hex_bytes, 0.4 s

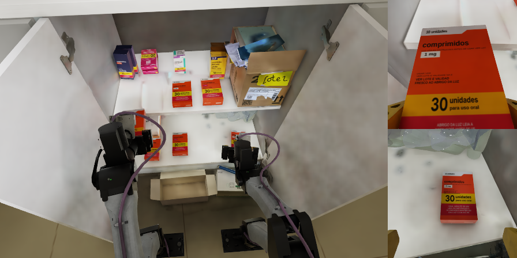R 188 806 451, 10 57 82, 99 -3 -10, 94. L -207 576 378, -10 52 85, 99 1 11, 76. Camera 938, -1 82 57, 100 1 0

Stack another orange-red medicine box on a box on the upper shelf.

6F585A93A7D98198200008307C47E17E98027F0365
